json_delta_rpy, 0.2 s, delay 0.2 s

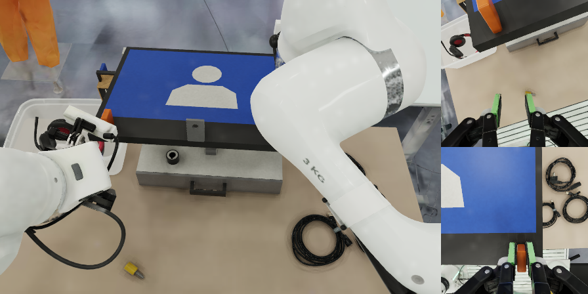R 459 -158 465, 21 0 -98, -3 -100 -1, 14. L 361 181 406, 52 -1 -85, -30 -94 -17, 34. Camera 24 -54 1009, 58 2 -82, 3 -100 0

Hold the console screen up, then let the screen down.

{"right": {"grip": 0.00}, "left": {"position": {"x": 26.8, "y": -6.4, "z": 32.9}, "rotation": {"roll": -1.8, "pitch": 5.7, "yaw": 4.6}}}
